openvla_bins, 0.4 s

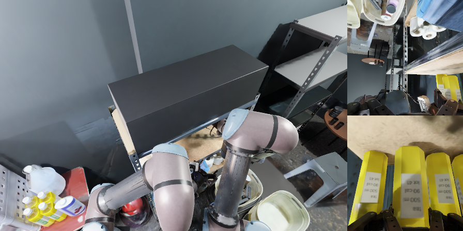R 214 -15 1145, -38 -40 83, -91 31 -26, 54. L 199 278 962, 65 -33 69, -73 -50 46, 87. Camera 989, -2 -66 -75

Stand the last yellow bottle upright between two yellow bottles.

124 121 137 128 128 128 40 128 128 128 128 128 128 255
